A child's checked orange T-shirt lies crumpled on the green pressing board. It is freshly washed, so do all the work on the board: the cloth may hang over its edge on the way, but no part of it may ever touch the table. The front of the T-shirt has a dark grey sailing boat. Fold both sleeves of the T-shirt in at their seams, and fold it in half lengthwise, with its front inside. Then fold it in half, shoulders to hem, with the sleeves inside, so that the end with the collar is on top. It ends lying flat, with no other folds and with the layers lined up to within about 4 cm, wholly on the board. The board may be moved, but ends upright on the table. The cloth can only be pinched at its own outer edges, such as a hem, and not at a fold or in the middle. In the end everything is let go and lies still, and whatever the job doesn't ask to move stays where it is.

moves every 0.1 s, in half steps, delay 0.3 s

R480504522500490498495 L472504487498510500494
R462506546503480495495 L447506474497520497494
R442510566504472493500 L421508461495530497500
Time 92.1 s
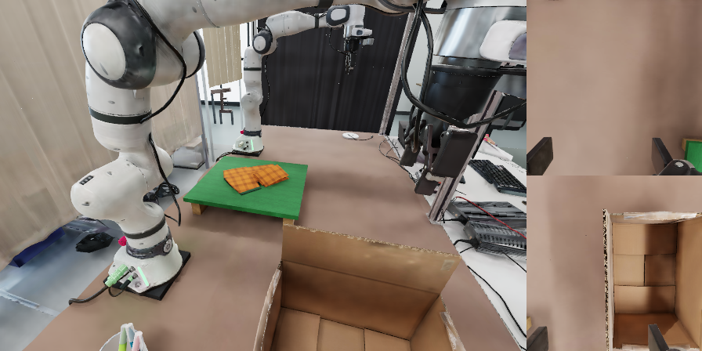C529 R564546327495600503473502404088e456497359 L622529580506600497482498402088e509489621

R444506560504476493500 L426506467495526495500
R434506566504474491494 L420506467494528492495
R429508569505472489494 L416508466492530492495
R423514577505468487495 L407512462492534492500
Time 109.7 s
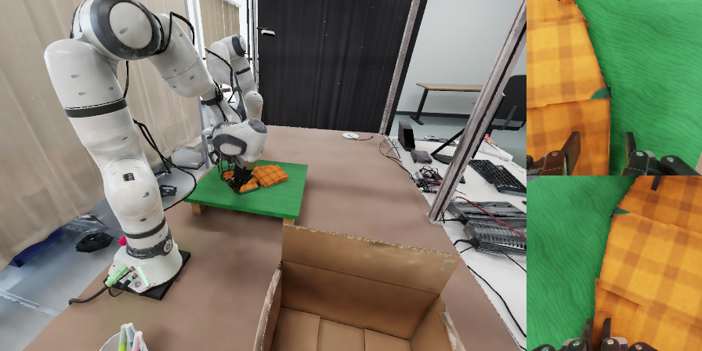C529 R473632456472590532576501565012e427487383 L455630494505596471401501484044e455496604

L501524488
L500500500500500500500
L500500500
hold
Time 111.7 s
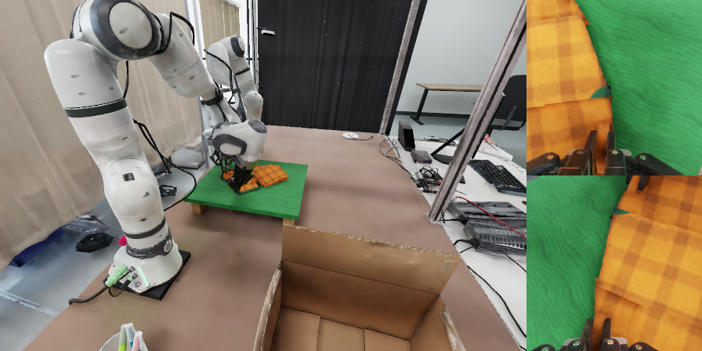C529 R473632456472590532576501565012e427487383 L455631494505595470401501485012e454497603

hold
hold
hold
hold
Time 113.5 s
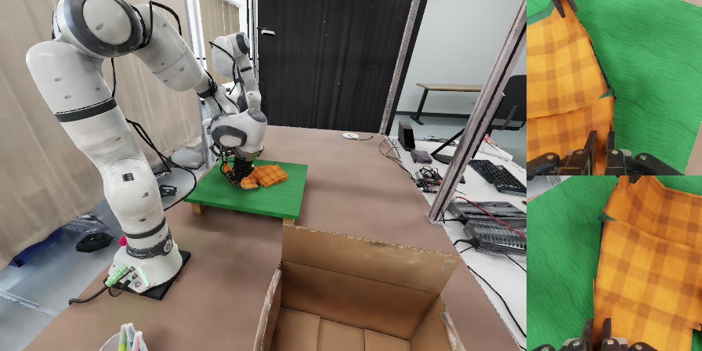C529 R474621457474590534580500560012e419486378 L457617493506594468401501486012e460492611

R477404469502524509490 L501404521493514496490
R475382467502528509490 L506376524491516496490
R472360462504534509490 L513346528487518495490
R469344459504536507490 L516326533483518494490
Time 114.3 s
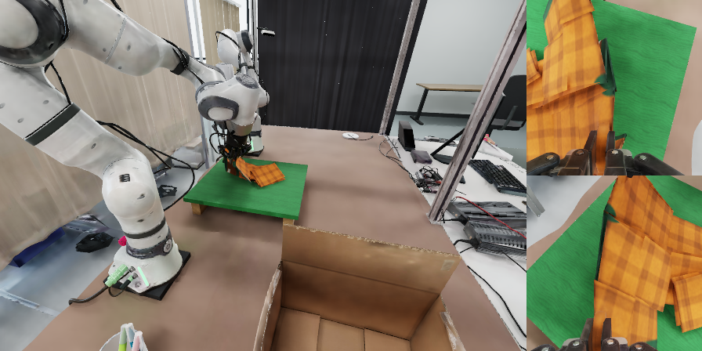C529 R472595453478589540591504541012e395489364 L460596499499594467400497495012e464489630

R466350464504534509490 L511328544484520500490
R463344466504534507490 L511324546484522500490
R459344465504536507490 L512324550484522500490
R457346464504536507490 L511326552484524500490
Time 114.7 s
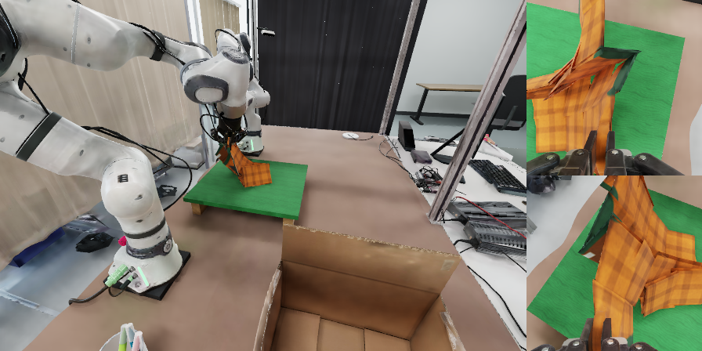C529 R469576448483588545596506526012e380497357 L463576504500593463400500501012e460493646

R457348466504536509490 L513330555485524500490
R456350468504536509490 L515332553485524500490
R455352472504534509490 L517334554485524500490
R455354474504534509490 L522334553486524498490
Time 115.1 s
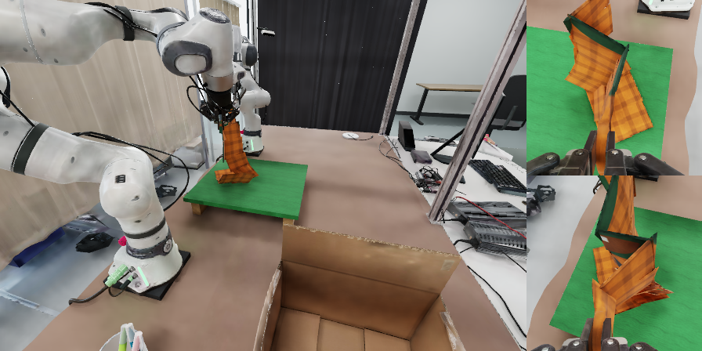C529 R465555445490587549599508507012e368505353 L468553510497591458400501508012e460497657

R454360478503534511490 L527342554486524498490
R454368480501534511490 L531350555486524497490
R465408483502524509490 L518392542490518498490
R476444488500514506490 L503430528493514496490
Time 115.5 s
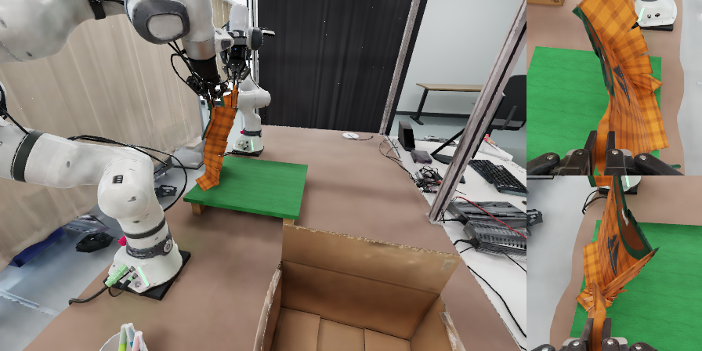C529 R459534443497586552599510489012e361511353 L473532516493588453401500516012e461499664

R486476490499506506490 L490460516495512497490
R492490492 L485474511497510497490
R492492492 L487476511497510497490
R494492492 L487474509497510497490
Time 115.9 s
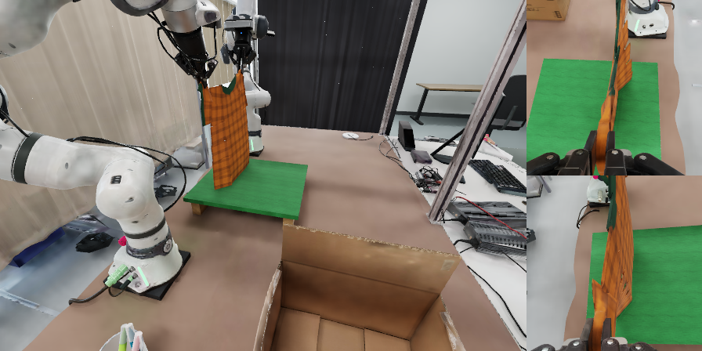C529 R455522441502585553596513477012e359514354 L478519521490587451402501520012e462500666

R495490495 L489476510497508497490
R497490497 L494482509
R498492500 L499490506
R500496500 L501496504
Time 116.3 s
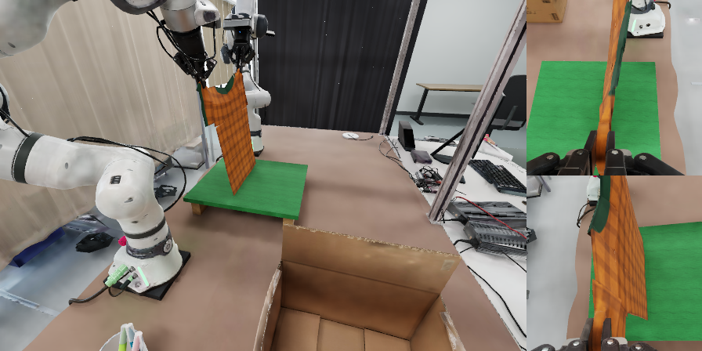C529 R454522441501585552596514476012e358514355 L477518521490586451403501523012e463500666

hold
hold
hold
hold
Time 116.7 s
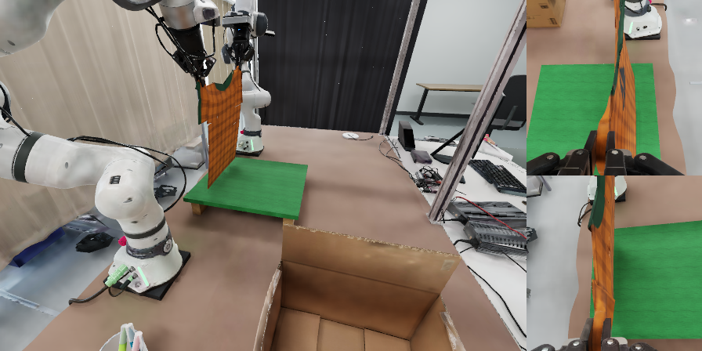C529 R454520440500586552596514476012e359513356 L476516522489586450403502525012e463500667

hold
hold
hold
hold
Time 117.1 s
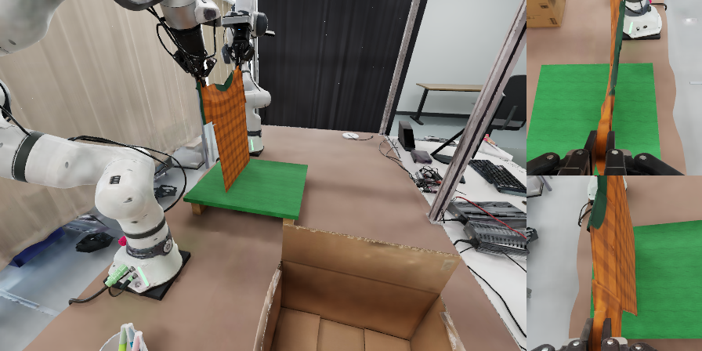C529 R454520440500586552596515476012e359513356 L476515522489586450403503525012e463500667

hold
hold
hold
hold
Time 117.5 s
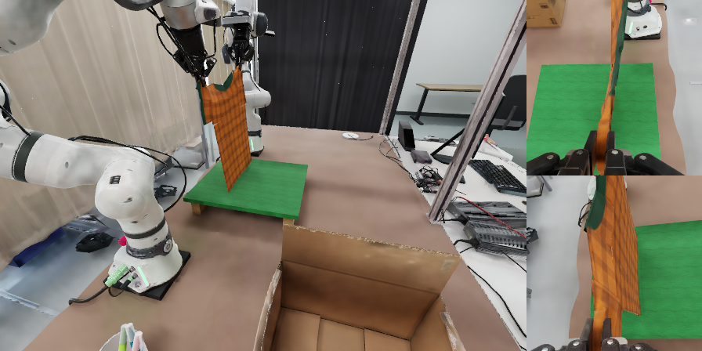C529 R454520440500585552596515476012e359513356 L476516522489586450403503525012e463500667

hold
hold
hold
hold
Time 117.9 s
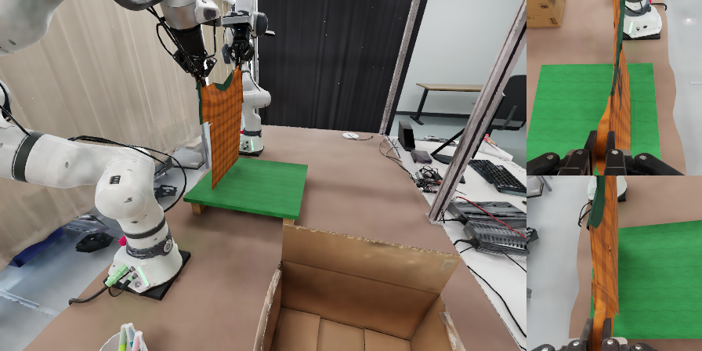C529 R454520440500585552596515476012e359513356 L476516522489586450403503525012e463500667

hold
hold
hold
hold
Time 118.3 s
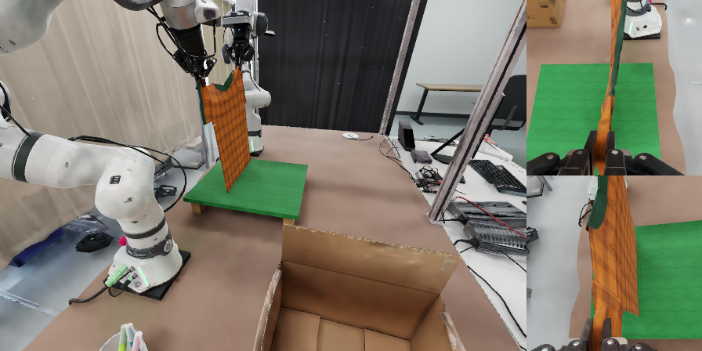C529 R454520440500585552596515476012e359513356 L476516522489586450403502525012e463500667

hold
hold
hold
hold
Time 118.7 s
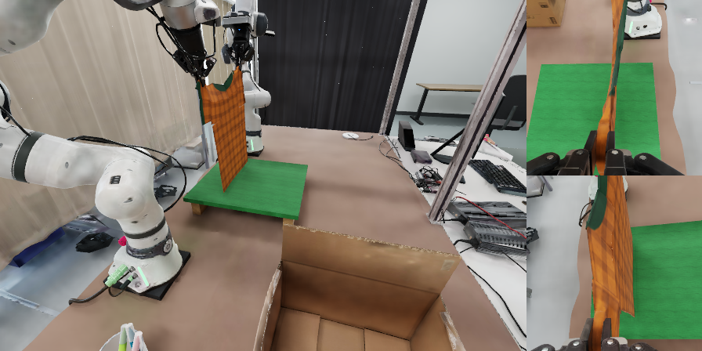C529 R454520440500585552596515476012e359513355 L476516522489586450403502525012e463500667

hold
hold
hold
hold
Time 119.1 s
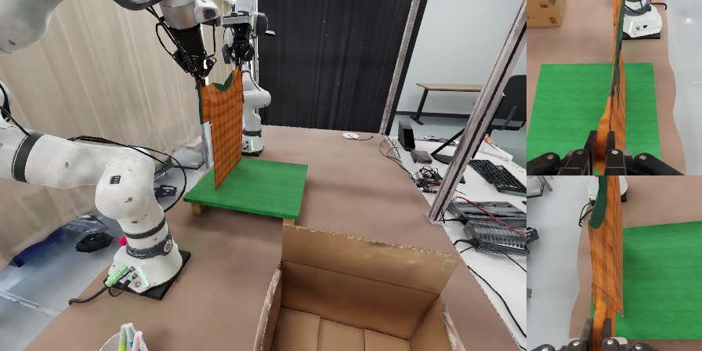C529 R454520440500585552596515476012e359513355 L476516522489586450403502525012e463500667

hold
hold
hold
hold
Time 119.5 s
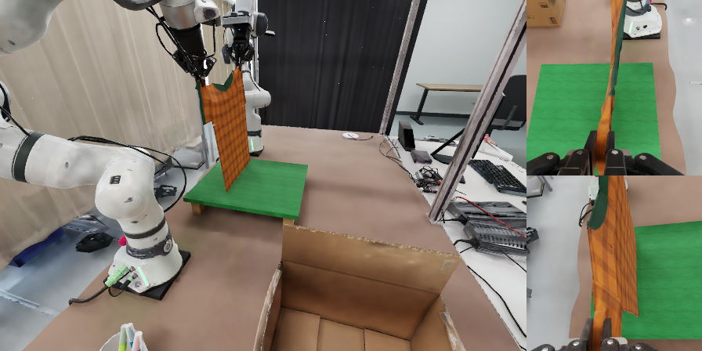C529 R454520440500585552596515476012e359513355 L476516522489586450403502525012e463500667

hold
hold
hold
hold
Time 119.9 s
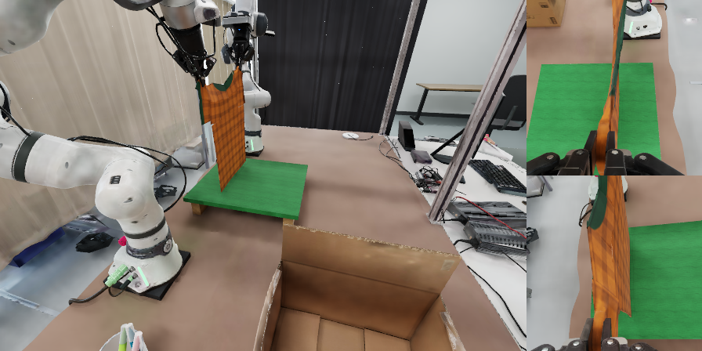C529 R454520440500585552596515476012e359513355 L476516522489586450403503525012e463501667

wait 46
R471500509 L471500507
R442500516 L443500514
R416502522 L416500522
R419504517 L424500522
R410506514 L421500527
R405508515 L420502529
R396508519 L409502533
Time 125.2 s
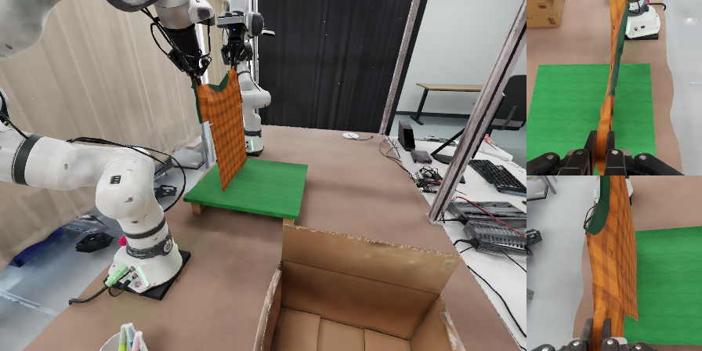C529 R449519443500584554597514478012e357516355 L469516523491586450403504524012e462502669

R416510514497502503490 L427504529
R414510513497502503490 L424504532
R410510514497504505490 L419502533503502505490
R399510518497504505490 L408502537505502505490
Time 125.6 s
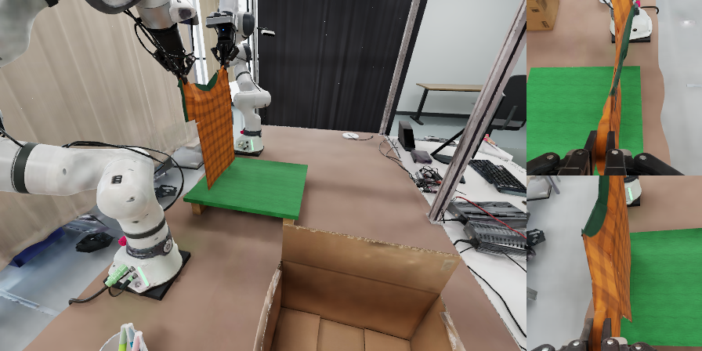C529 R438519446500584554597513478012e353522353 L459515525491585449403504524012e460504671

R416508514495504505490 L426502533505502503490
R412510513495504503490 L423500534505502503490
R408512514495504505490 L419500535505502503490
R399512516495504505490 L406500536505502503490
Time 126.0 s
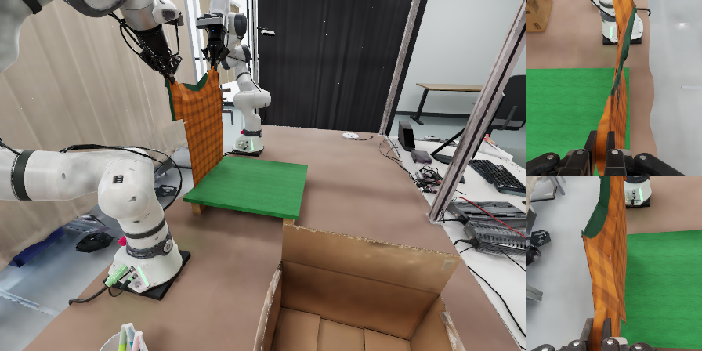C529 R425519449500584555597514479012e349528350 L446516528491585448403504524012e459507674

R412540513493504504490 L417526533505502503490
R430564507493504502490 L435552529505502503490
R450570502495504503490 L459558523505502503490
R494572490495506503490e497540464 L503560511
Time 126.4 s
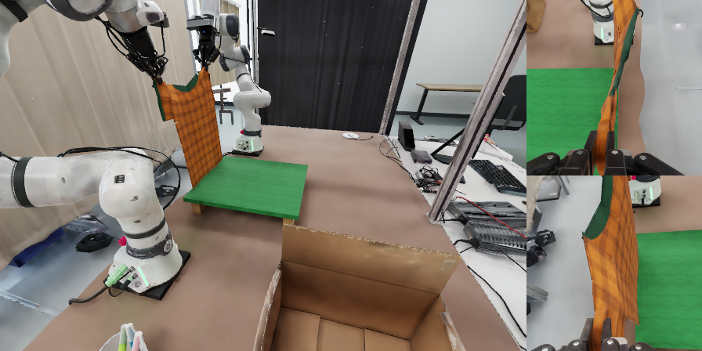C529 R414520453500584555597514479012e347534348 L435517531491585447403504524012e457509676

R529568483497506503490e505522464 L538554497
R539554483497506503490 L545542495
R559540478 L560528491499506504490
R573522471 L571514489499508504490
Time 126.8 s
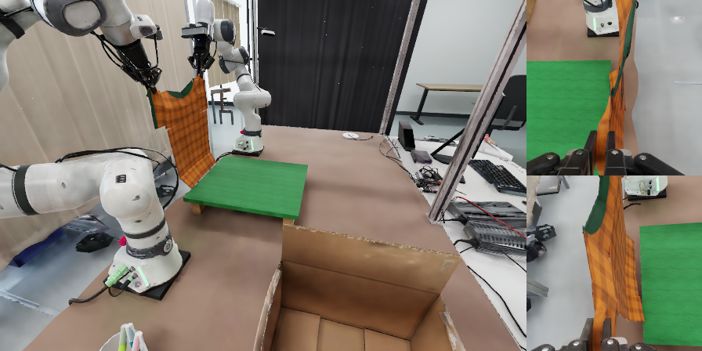C529 R408529453500584554597514479012e345541346 L430526534492586450403504523012e456512678

R587512466e524456486 L582506486499508504490
R570506475e524456486 L563502489500508502490
R572512477491498502490 L566510486500508502490
R572522477486496505490 L568518482500508500490
